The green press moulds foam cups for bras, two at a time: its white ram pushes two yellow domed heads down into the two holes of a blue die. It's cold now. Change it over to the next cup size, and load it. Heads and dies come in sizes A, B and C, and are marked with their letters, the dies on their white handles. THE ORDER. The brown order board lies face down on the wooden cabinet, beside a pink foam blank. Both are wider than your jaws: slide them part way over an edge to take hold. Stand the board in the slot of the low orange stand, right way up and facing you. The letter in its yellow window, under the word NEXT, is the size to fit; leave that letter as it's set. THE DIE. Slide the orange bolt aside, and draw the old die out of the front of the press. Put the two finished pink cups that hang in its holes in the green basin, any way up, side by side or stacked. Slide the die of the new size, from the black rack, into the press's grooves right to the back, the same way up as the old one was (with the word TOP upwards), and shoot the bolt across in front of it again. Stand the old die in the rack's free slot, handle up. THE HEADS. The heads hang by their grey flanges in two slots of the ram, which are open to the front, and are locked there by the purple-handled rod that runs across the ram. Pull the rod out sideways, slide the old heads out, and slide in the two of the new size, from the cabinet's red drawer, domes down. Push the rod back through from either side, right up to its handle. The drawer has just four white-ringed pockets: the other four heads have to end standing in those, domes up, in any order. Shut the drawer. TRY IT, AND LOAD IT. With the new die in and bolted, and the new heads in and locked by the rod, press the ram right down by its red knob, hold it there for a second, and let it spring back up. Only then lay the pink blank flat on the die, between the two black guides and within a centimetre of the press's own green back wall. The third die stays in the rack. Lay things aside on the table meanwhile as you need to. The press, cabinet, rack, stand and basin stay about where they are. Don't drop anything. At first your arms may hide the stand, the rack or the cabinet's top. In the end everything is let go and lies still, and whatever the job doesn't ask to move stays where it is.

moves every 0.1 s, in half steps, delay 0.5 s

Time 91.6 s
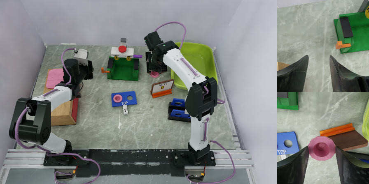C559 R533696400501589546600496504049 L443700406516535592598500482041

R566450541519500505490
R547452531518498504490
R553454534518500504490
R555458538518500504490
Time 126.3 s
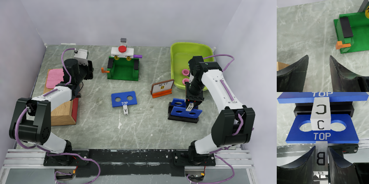C559 R571698351502600503599499485022 L443700406516535592598500482040

R429470516519510497490
R419474522520508496490
R436480522517508497490
R435482527519508497490
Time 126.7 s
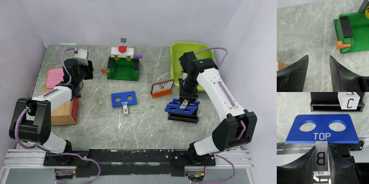C559 R560691350501599510599500489022 L443700406516535592598500482040

R431480532521510497490
R413476537526508497490
R426478532522506499490
R429480533523508501490
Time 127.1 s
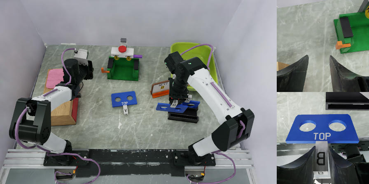C559 R548689349502599515599499490022 L443700406516535592598500482040

R428478535525508500490
R411476538528506501490
R399480540534504499490
R403486544541506500490
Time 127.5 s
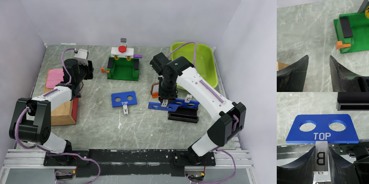C559 R538688350504598519599498489022 L443700406516535592598500482040

R429486542537506500490
R440488549547506502490
R442490557554506502490
R436494563564504501490
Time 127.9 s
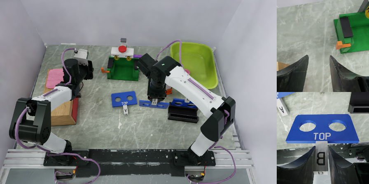C559 R526688352506597524599497488022 L443700406516535592598500482040

R433506560568502499490
R436512563569502496490
R435510568571504497490
R433504574573504500490
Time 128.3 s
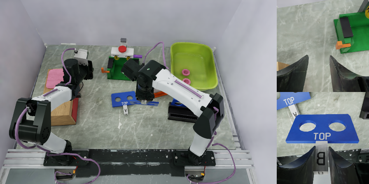C559 R516690355507593536599497489022 L443700406516535592598500482040

R432498572574504502490
R431492570575504504490
R430488568577504503490
R431484566576504501490
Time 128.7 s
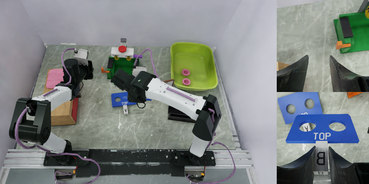C559 R507693358508582557600497491022 L443700406516535592598500482040

R434482562578504500490
R442476560573504503490
R450472558569506505490
R462464555559508508490
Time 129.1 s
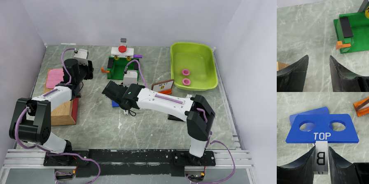C559 R499699364508565576600497492022 L443700406516535592598500482040

R471458550554510511490
R481460545545510511490
R489462543541510512490
R496466543537510514490
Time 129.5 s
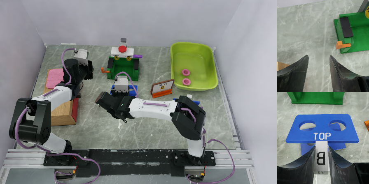C559 R490705370506542590600496496022 L443700406516535592598500482040

R500470541535512513490
R503472542533512514490
R505472543531512515490
R506472540529512516490
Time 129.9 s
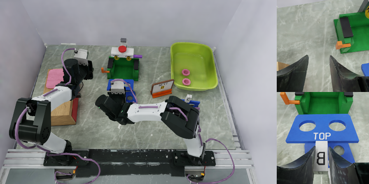C559 R486707375504525597600497497022 L443700406516535592598500482040

R506474540529510516490
R505474538527510515490
R507476537524510514490
R507474528518508513490
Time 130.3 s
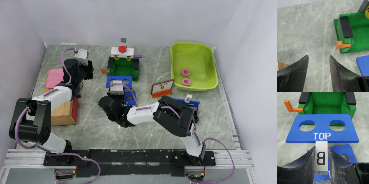C559 R484709379503514599600498498022 L443700406516535592598500482040

R505470525516506512490
R502468524514506513490
R499472523511504512490
R496478525510504510490
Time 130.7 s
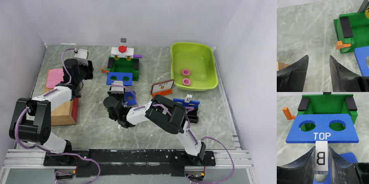C559 R485711385504504600600501496022 L443700406516535592598500482040

R494478526509502509490
R489474526510500510490
R486466524510500513490
R483460519510500515490
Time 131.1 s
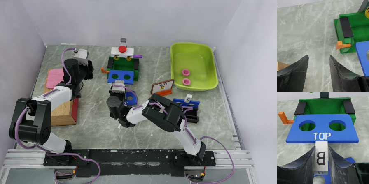C559 R486712387506501600600501494022 L443700406516535592598500482040

R481458515510500515490
R482460512510500513490
R482460512510500513490
R482462512510500513490
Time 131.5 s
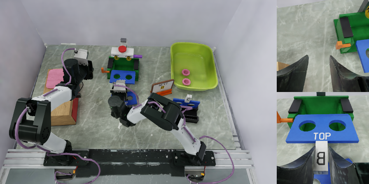C559 R488715389507501600600499493022 L443700406516535592598500482040

R482462512510500513490
R483462511510500513490
R483464511510500513490
R483462511510500513490
R483462511510500513490
R483464511510500513490
R483464511510500513490
R483464511510500513490
R483462511510500513490
R500500500500500500490
R500500500
R502504499
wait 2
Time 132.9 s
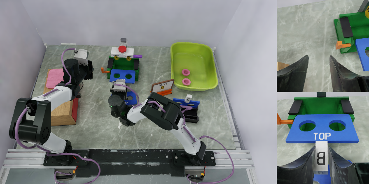C559 R488714390507501600600499493022 L443700406516535592598500482040

R497490502503500505490
R490472508507500512490
R487464510510500515490
R487464510510500513490
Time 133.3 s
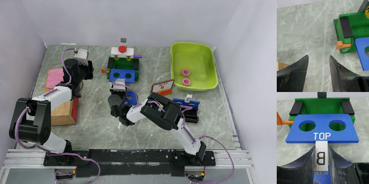C559 R487714390507501600600499493022 L443700406516535592598500482040

R487466510508500514490
R489470509507500512490
R490472508506500510490
R490472508506500510490
R490472508506500510490
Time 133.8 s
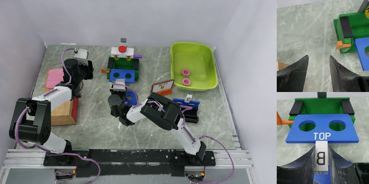C559 R487713391507501600600500493022 L443700406516535592598500482040

R490472508506500510490
R490472508506500510490
R492474507506500510490
R494478506505500509490
R497484504504500507490
R498488501
R498490501
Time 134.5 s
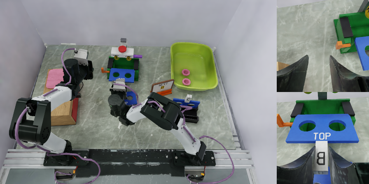C559 R487712391507500600600501493022 L443700406516535592598500482040

R498490501
R498492501
R498492501
R498492501
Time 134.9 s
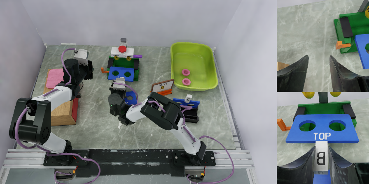C559 R486711392508499600600504493022 L443700406516535592598500482040

R498492501
R498492501
R498492501
R498494501
R498494501
R500496500
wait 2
